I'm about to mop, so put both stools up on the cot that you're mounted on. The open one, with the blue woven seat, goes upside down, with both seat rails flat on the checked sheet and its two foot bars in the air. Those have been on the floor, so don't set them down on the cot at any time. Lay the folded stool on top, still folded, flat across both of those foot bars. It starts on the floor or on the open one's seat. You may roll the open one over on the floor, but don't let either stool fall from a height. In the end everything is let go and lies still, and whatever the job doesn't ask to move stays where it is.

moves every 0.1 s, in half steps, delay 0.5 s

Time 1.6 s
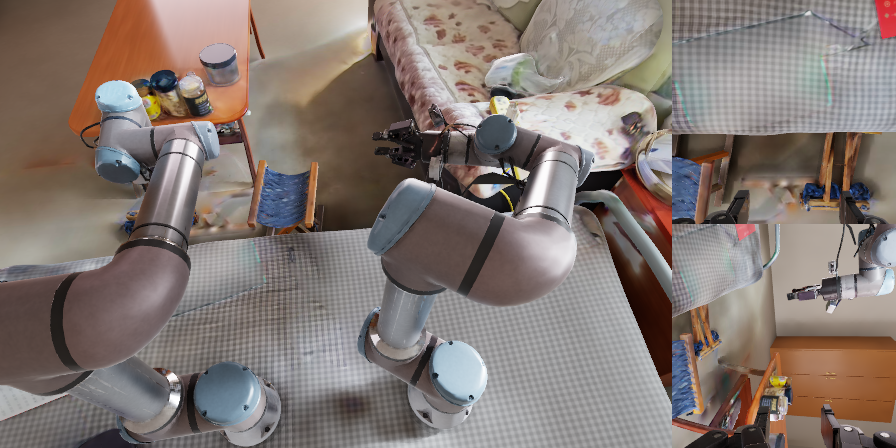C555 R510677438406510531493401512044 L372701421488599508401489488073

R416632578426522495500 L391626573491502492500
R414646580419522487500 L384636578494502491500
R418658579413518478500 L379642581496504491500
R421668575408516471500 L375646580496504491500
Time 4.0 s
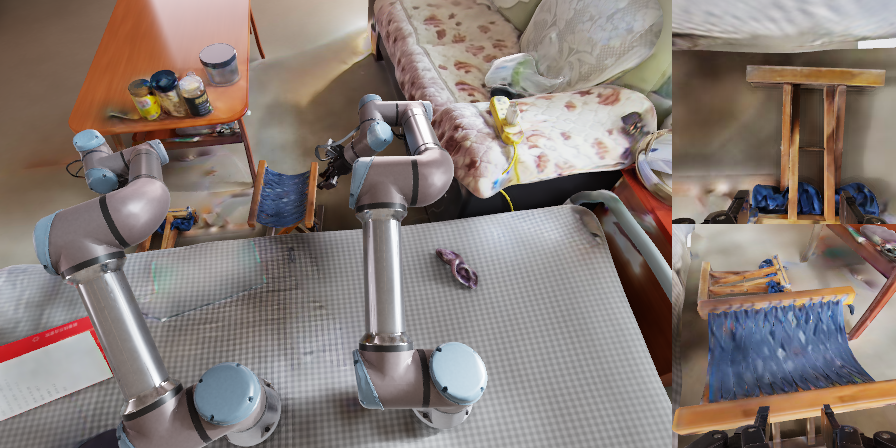C555 R474759475440579511518500598044 L313772459500600499400500495073

R502520498503498496500 L500518498
R509546498506496493500 L501542496498500502500
R513566499507492487500 L501564496494500501500
R515596497509490486500 L499590494492500500500
R515620495510488484500 L499610494488500499500
R508636493510490490500 L499622496488500499500
R499646494511492494500 L499632494488500499500
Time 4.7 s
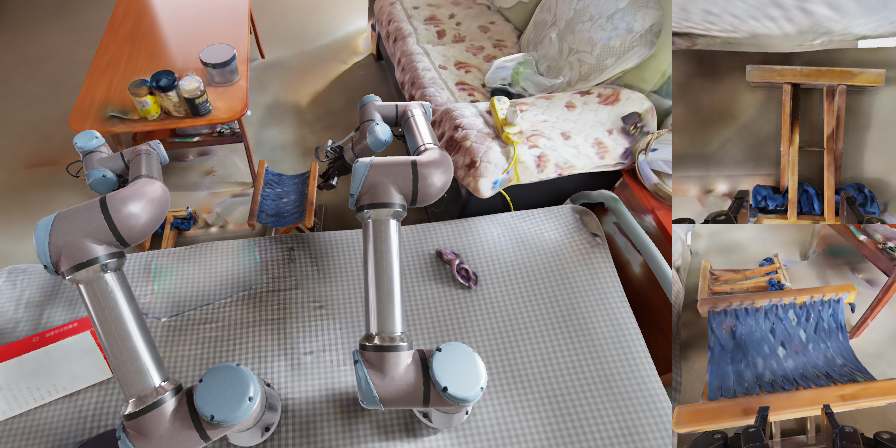C555 R474760475440580511518499598044 L313773459500600499400500495073

R481646494509496506500 L499638494486500499500
R465646493507498516500 L500640492486500499500
R444638492504502531500 L500640492486500499500
R426632491502506541500 L500640492486500499500
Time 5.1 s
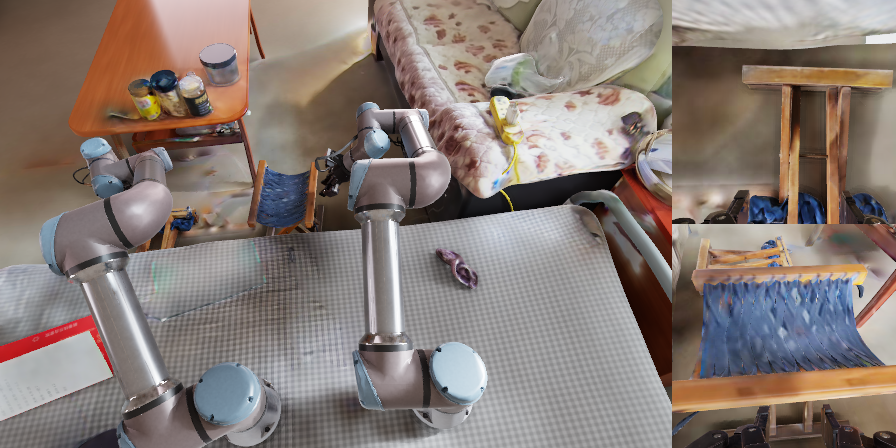C555 R476772475445583512513495599044 L312784458500600495400500495073

R410622489501508555500 L500640492485500501500
R400614489499510565500 L500640492485500501500
R401598483498508567500 L500630492485500501500
R406584480498504567500 L500622492488500499500
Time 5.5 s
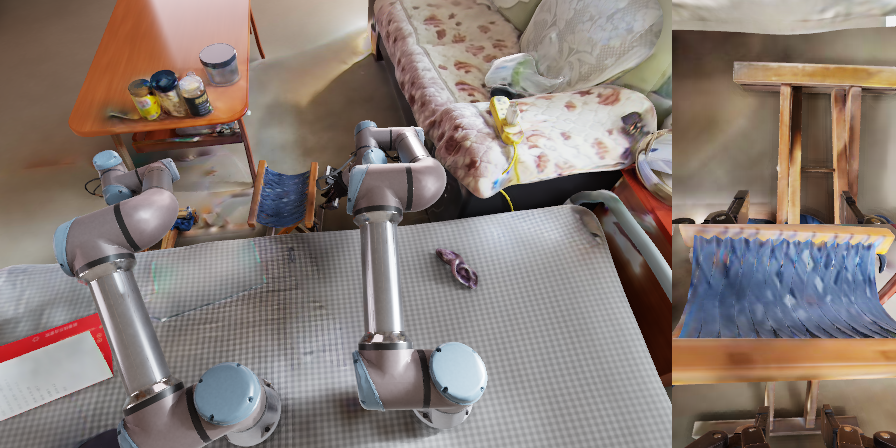C555 R474788475443581513512492599044 L312799458501600490400500495073

R424560482498502557500 L499596494490500500500
R443544482498500547500 L501576494492502500500
R462528486500498531500 L501550496
R477516491500498518500 L502530498
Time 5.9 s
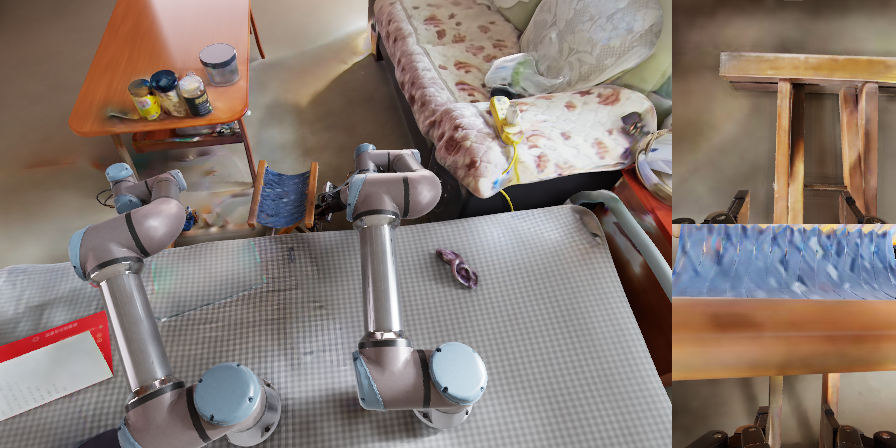C555 R462805473426565516517495598044 L312817456501599483400500495073

R489508496500500510500 L502516500
R494502499 L502506500
hold
hold
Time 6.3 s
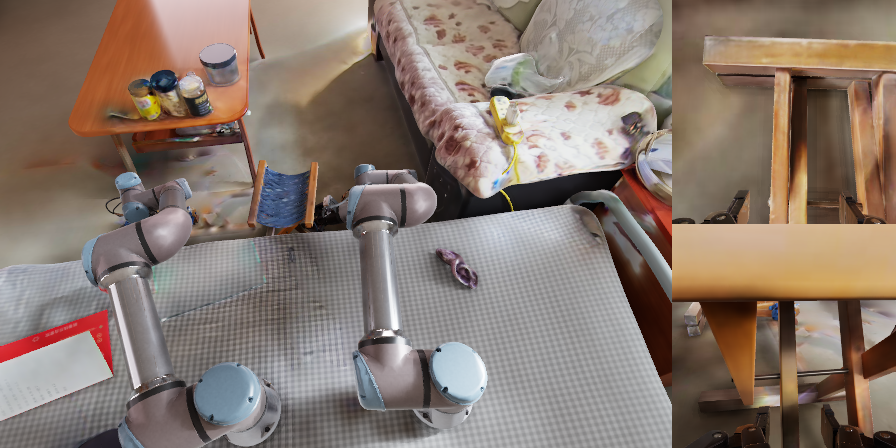C555 R454811472414548517519499598044 L312828456501598480400500495073

hold
hold
hold
hold
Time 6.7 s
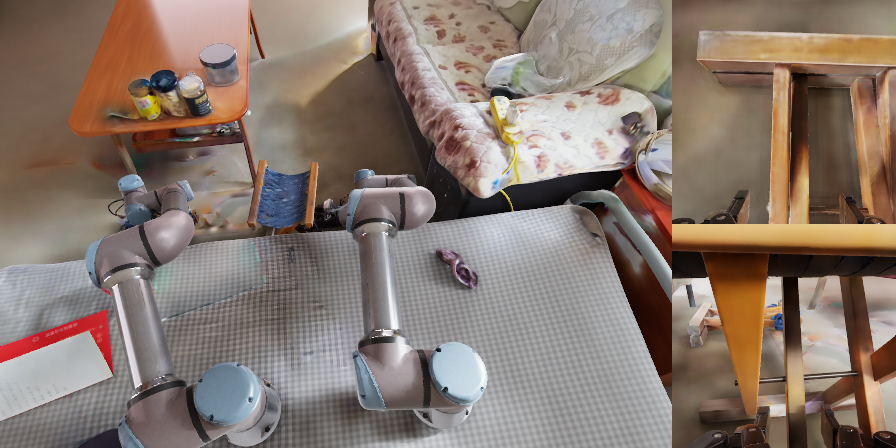C555 R452813471411543516518500598044 L312831455501598479400500496073

hold
hold
hold
hold
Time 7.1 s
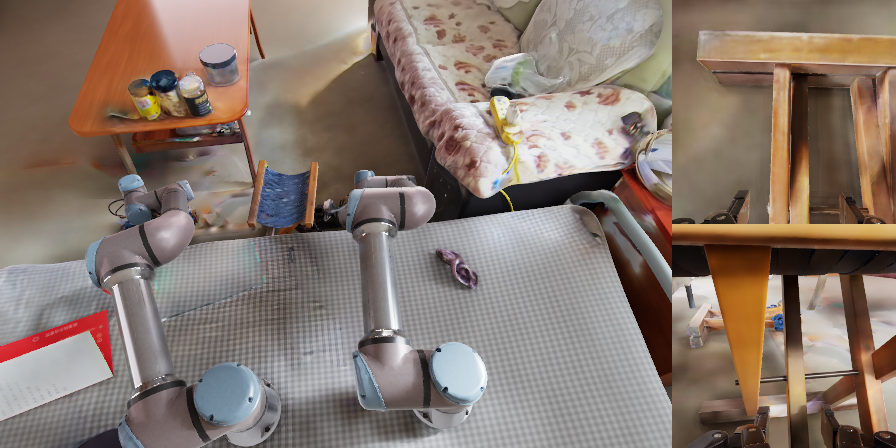C555 R452813471411543516519501598044 L312831455501598479400500496073

hold
hold
R496502501 L498504500
R491504502 L498510500
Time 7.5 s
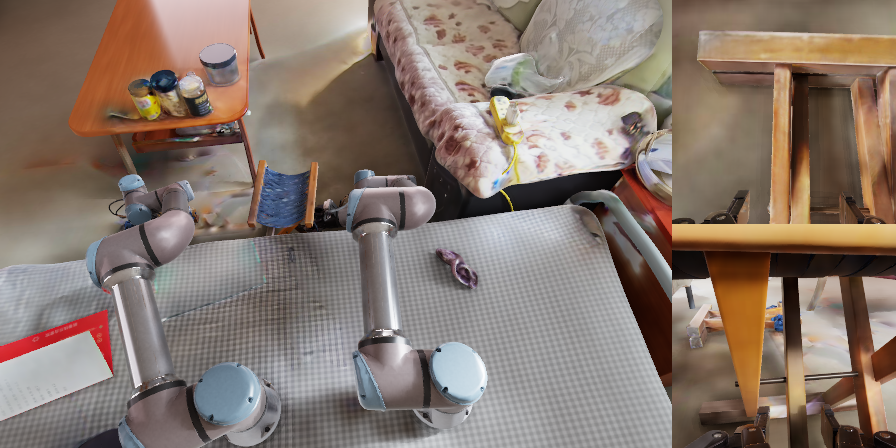C555 R451813471411542516518500598044 L312831455501598478400500496073

R481510504502500502500 L498524498
R470516506 L499538494
R458522507501500506500 L502558490
R447528507501498506500 L502570488
R445526507500498508500 L501572486
R447526507500498508500 L501572488
R456522505501500506500 L501560488
R465518503 L500548492
R477514501500500502460 L499532494500498500460
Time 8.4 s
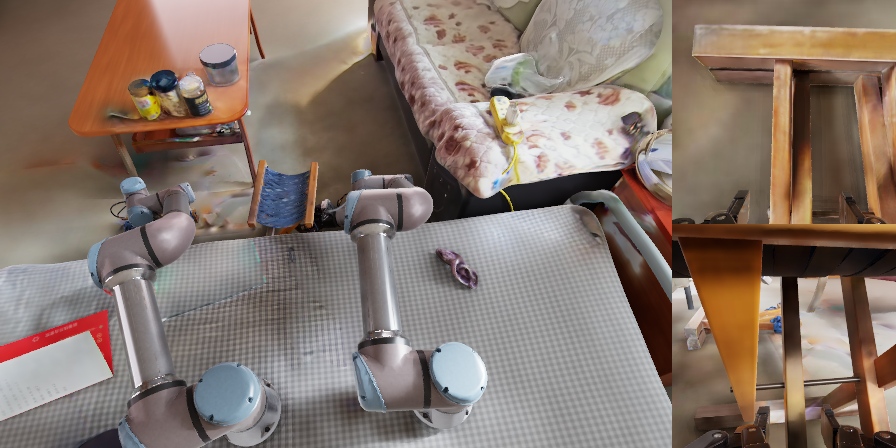C555 R448814472410541517518500598044 L312835455501598478400500496073

R486512499500500502460 L499520496500498500460
R492510498500500502460 L499512496500498500460
R496508497 L498508498
R498506498500500500468 L500506498500500500460
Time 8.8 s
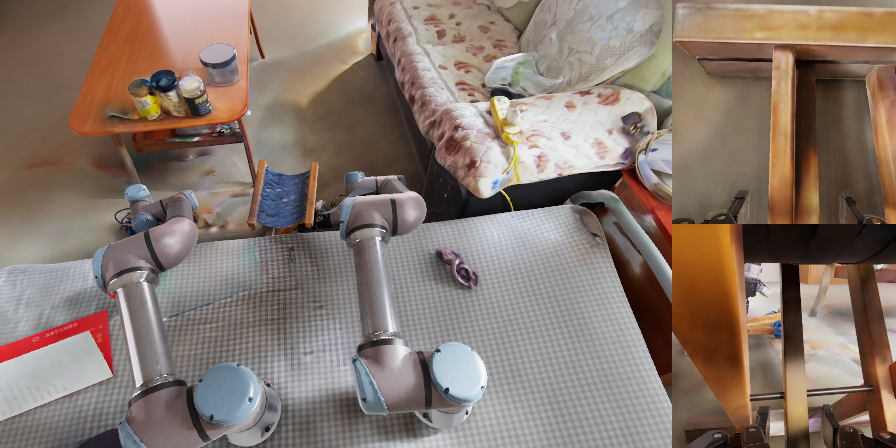C555 R442816473409538516518500598044 L312843453501598478400500496073

R498506498500500500480 L500506498500500500460
R499506496498500500480 L500506498500500500460
R499506496498500500480 L500506498500500500460
R499506496 L500504498500500500460
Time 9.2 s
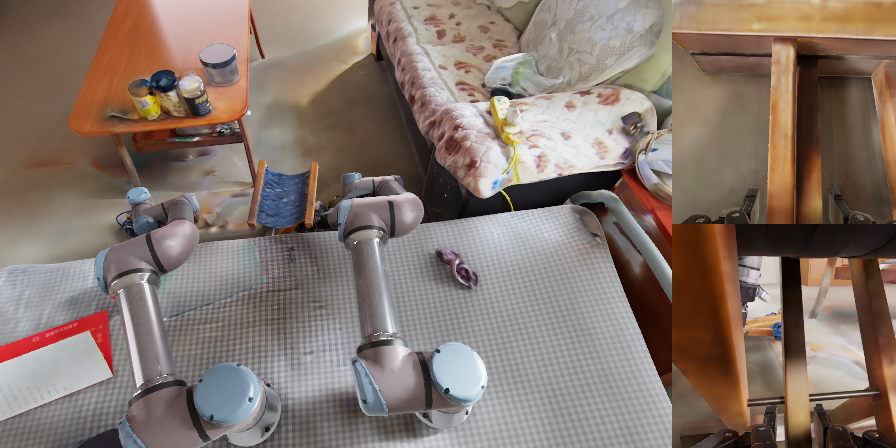C555 R440817473409538517518500598026 L312845453501598478400500496051

R501506496 L500504498
R500506498 L500504498
R500506498 L500504498
R500506498 L500504498
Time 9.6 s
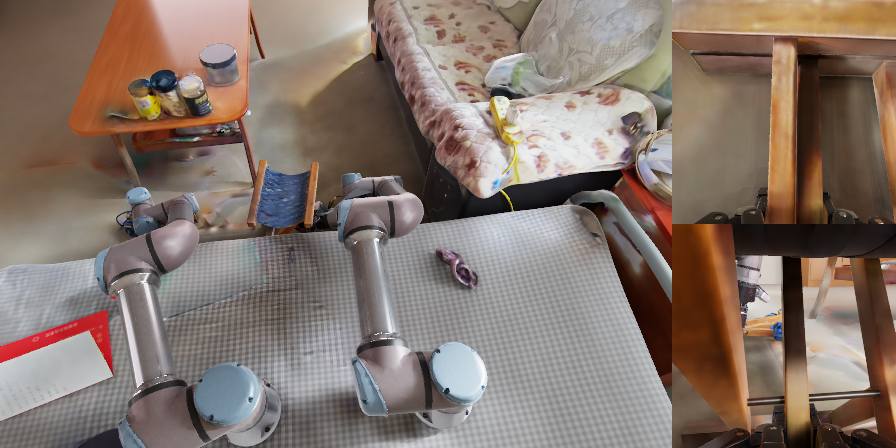C555 R440817473409538517518500598020 L312845453501598479400500496041

R500502498 L500500498
R500498500 L500496500
R500488502 L499486504
R499478504 L499478506
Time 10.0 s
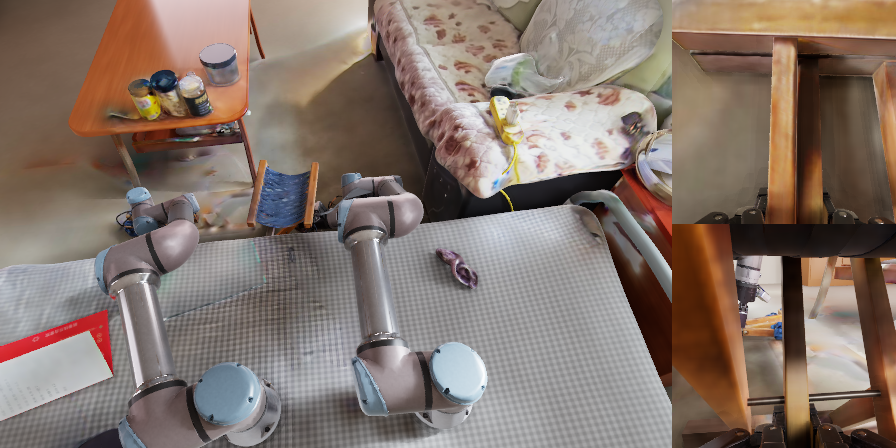C555 R440817473409538516518500598020 L312845453501598479400500496041

R499468506 L498468508
R500458508 L499458514
R500458510 L499458516
R500464508 L499464514
R499472506 L498472510
R499480504 L498480508
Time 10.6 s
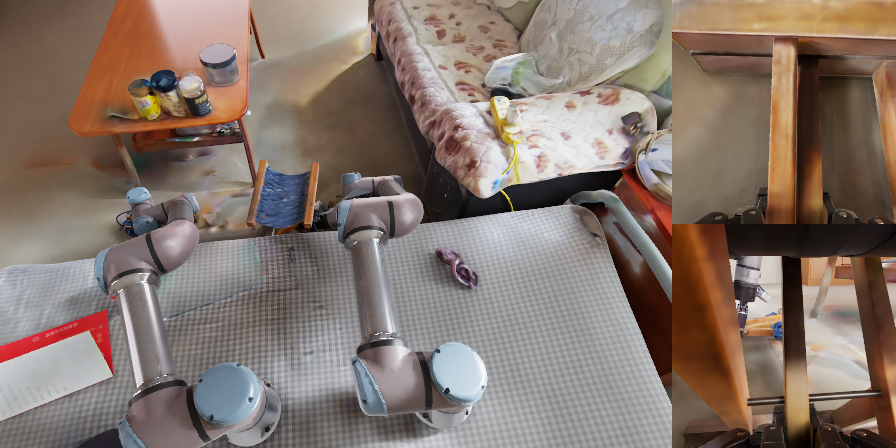C555 R440817473409538516518501598019 L313845453501598478400500496041

R499486504 L499486506
R499488504 L499490506
R499490504 L499492504
R499492504 L499492504
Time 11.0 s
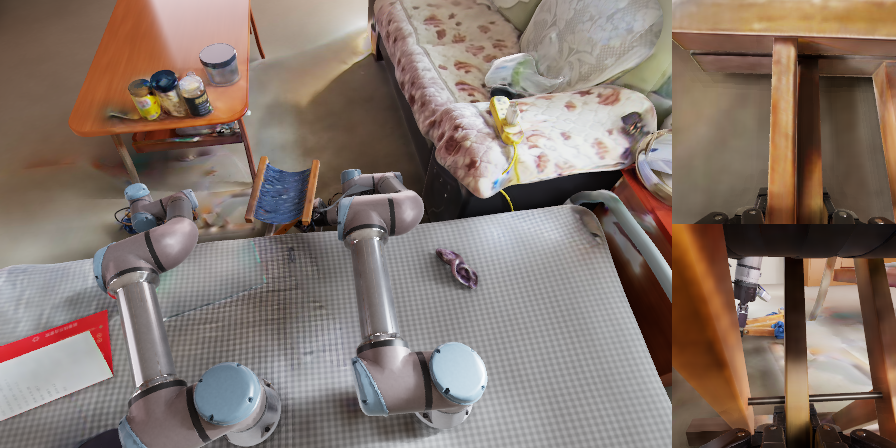C555 R440812474409538516518501598019 L313841454501598478400500496041

R499492504 L499492504
R499492504 L499492504
R499492504 L497492504
R500492502 L497492505
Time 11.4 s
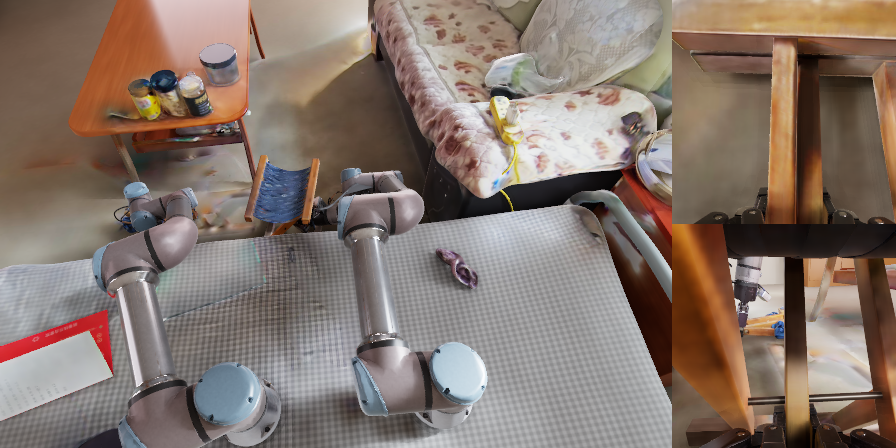C555 R440812474409538516518501598019 L313840454501598478400500496041

R500494502 L497492505
R500496502 L497492505
L497492505
L497494504
L499494504
L500494502
L500496502
L500496502
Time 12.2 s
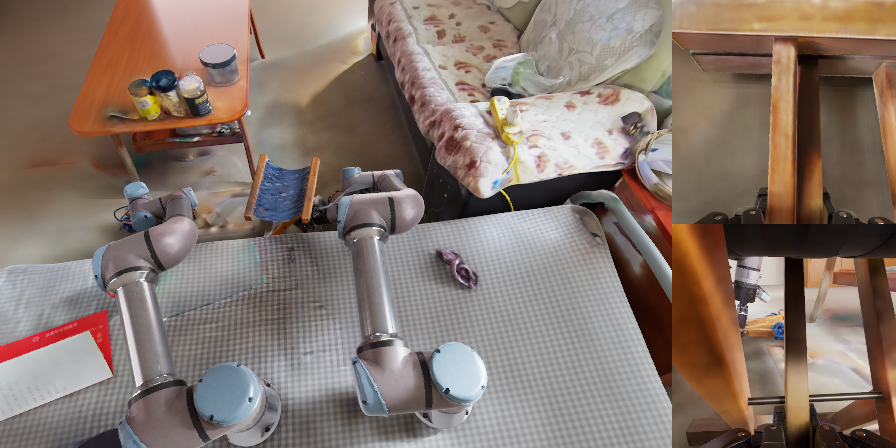C555 R440811475409538516518501598019 L312839455501598478400500496041

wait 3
R503494507510500500490 L499486504
R505486513518498500490 L498472508
R510466533544498497490 L499440516502498498490
R516444552564496495490 L501410523500496498490
R523426568589496494490 L502372531502494498490
R526414579606496492490 L502344537502494498490
R530412582616498492490 L504322538502494500490
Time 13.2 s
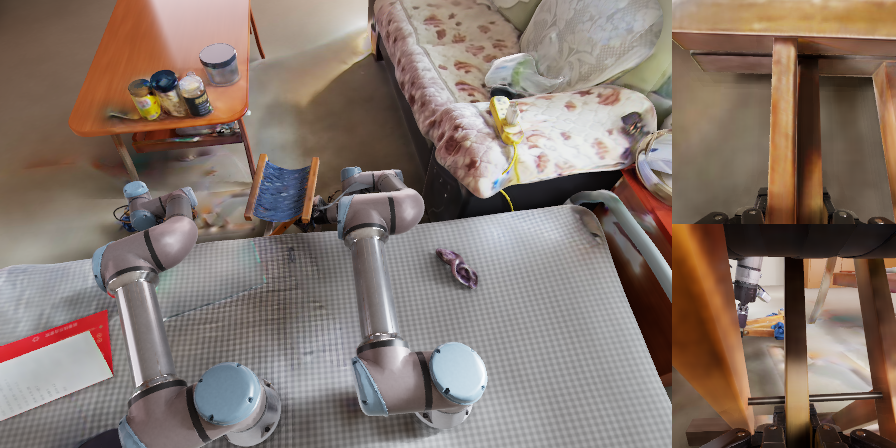C555 R440811475409538517518500598019 L312839455501598478400500496041

R530414582622500491490 L505308536
R529420576622502491490 L506302532
R528426571622502491490 L507298526502496500490
R526430563621504491490 L508296520
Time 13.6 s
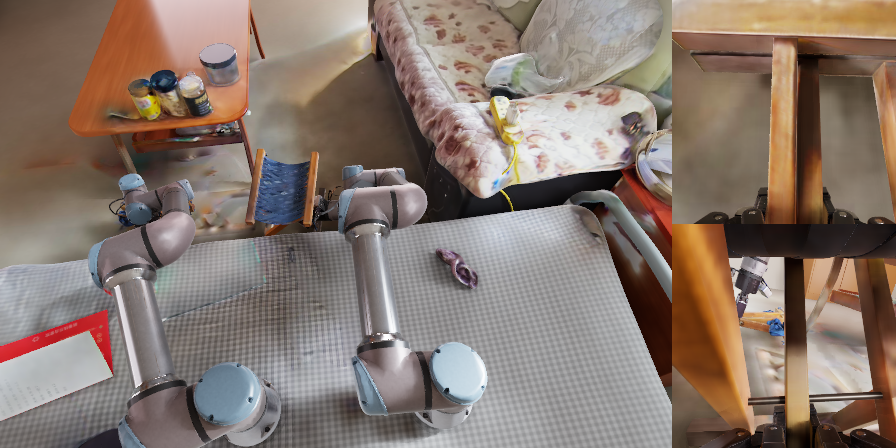C555 R442804481409533525516471594019 L312827458502598479400500494041

R525432558621504491490 L509292516
R520428551623506489490 L509292506
R519424547625508489490 L509292498502502500490
R514412540630510486490 L507292487
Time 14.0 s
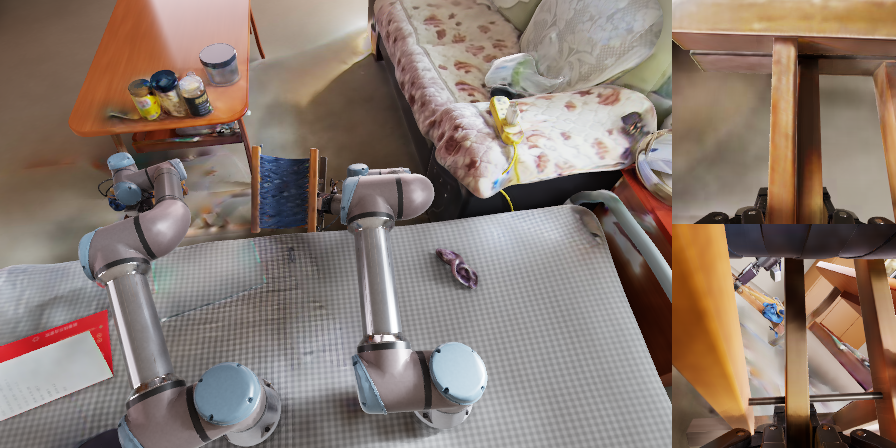C555 R444796489410522537514433573019 L313807462502598480400500492041

R509402535633512487490 L507292477502506502490
R502382527636514486490 L506298462500510500490
R498366520638516484490 L504300452498512500490
R490346508634516483490 L503302439498516500490
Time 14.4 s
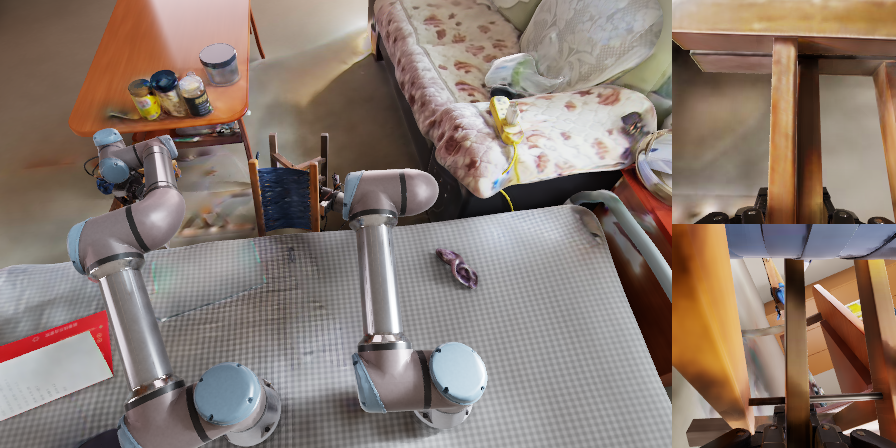C555 R447788497411504545511405531019 L313782464502598481400500491041

R482326500632516483490 L500306431498518500490
R472306488624514485490 L500308420498520500490
R462292476615512485490 L500312414498522500490
R452288457599506488490 L499316406498526500490
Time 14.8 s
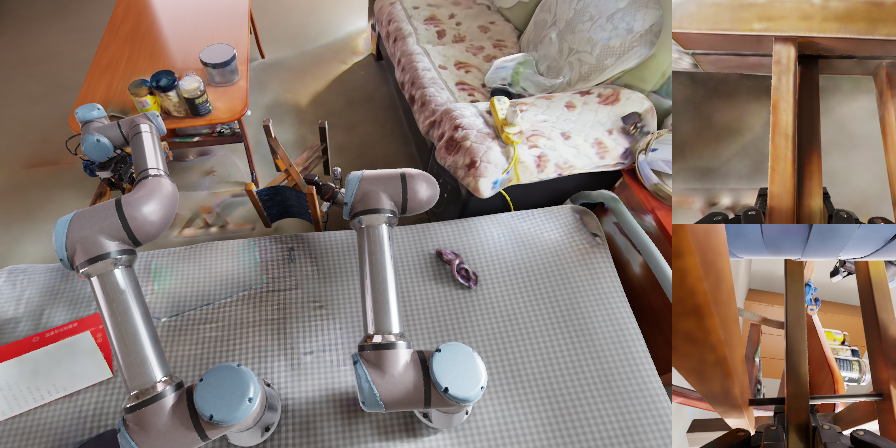C555 R448777501412484545506403476019 L314757462501598481400500493041

R443288441586504489490 L499318400498528500490
R434300417570500490490 L498322393498530500490
R426310397557498492490 L499324389498532500490
R421332371544496493490 L500328384500532500490
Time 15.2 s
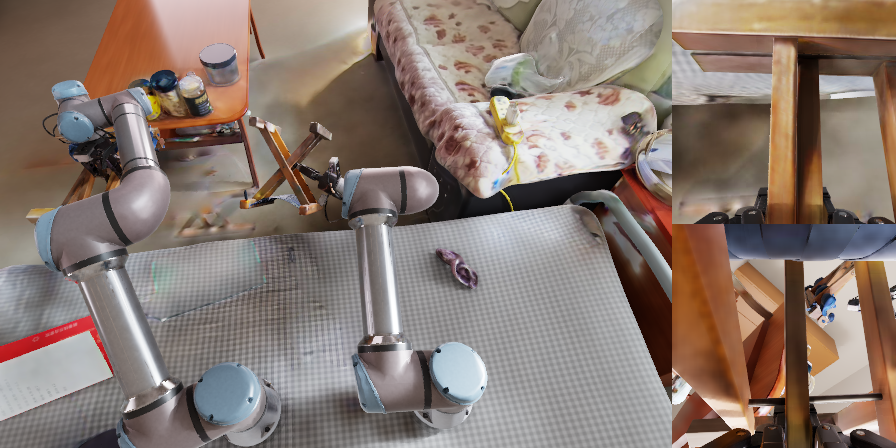C555 R446755501412466535495435424019 L315730454500598481400500501041

R417350350536496495490 L501330380500534500490
R417374329529496496490 L503334376500536500490
R418394315525496497490 L504336374500536500490
R421414302521496498490 L505348380500536500490
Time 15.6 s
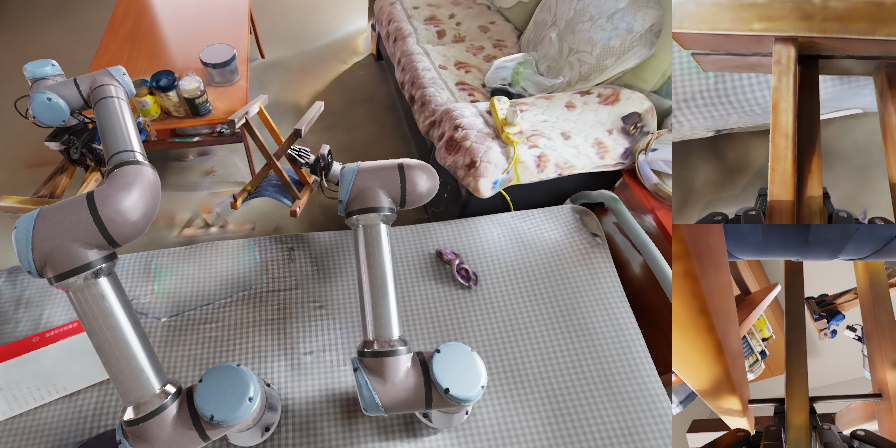C555 R439731494411461523492464407019 L314708442498598480401500513041

R423430294518496500490 L505362389500534500490
R426442288516496499490 L505390409500528500490
R431452283516496499490 L503416429500522500490
R434462280515496499490 L502446453500514500490
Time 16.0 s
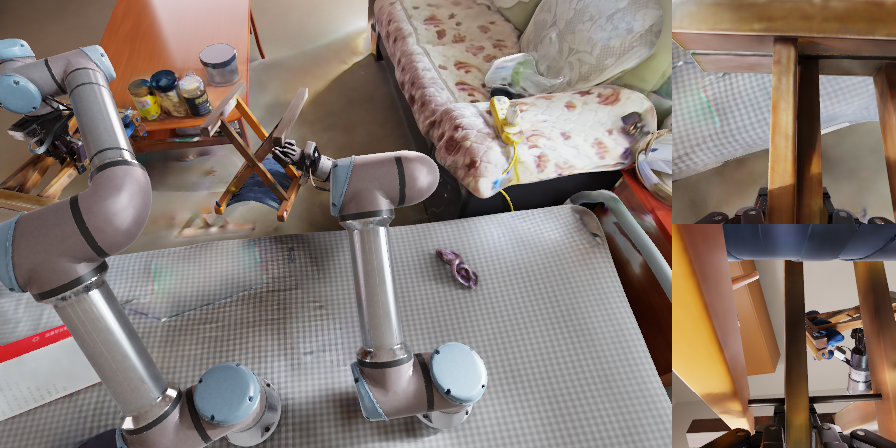C555 R428714476409460515493479403019 L315688428495598481404500527041

R438468279512496501490 L500468471500508500490
R442476277512496501490 L499484484
R447480276510496500490 L500494492
R451484275510496500490 L499498496
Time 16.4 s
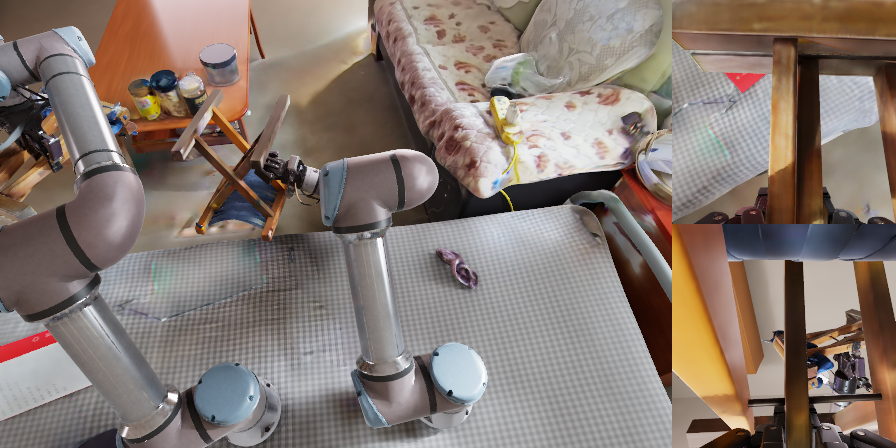C555 R420707454409460510495485401019 L315673416493598482408500538041

R453486274510496500490
R458490279508496502490
R462492282508496502490
R470494304506496501490
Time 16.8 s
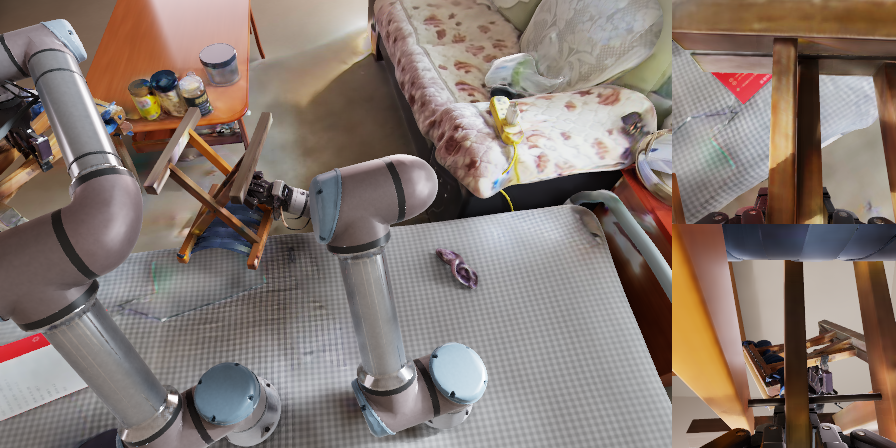C555 R411703424408461506497492400019 L315668412492598483410500543041

R474494323506496501490
R482496363
R489496398502496500490
R493496435
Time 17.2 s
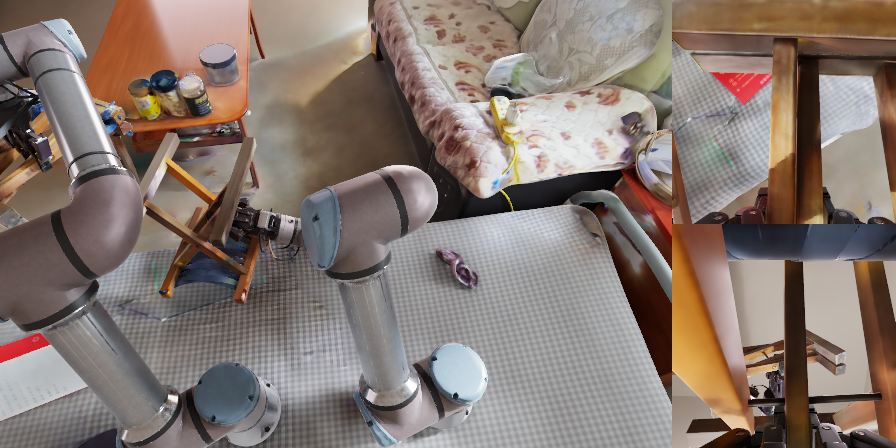C555 R406702400408461502499495400019 L316668412492598483410500543041

R498496463
R500496482
R500498492
R501498496
